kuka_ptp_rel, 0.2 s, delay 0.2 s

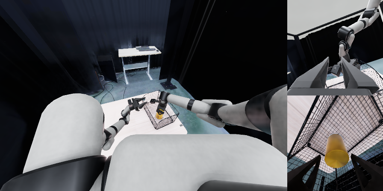R joints -32 22 -57 -85 -11 68 -46, 484 -99 117, 2 0 -100, 91 -41 2, 85. L joints -6 19 -29 -57 53 -69 -83, 471 50 275, 20 -88 42, -88 -36 -32, 34. Torso joints 678. Base. Camera 64 60 749, 70 0 -72, 0 -100 0

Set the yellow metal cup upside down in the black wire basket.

R: PTP_REL {A1 -4.54, A2 2.89, A3 -0.81, A4 -6.10, A5 2.47, A6 4.31, A7 -2.34}
R: GRIP(85.8)
L: GRIP(35.0)
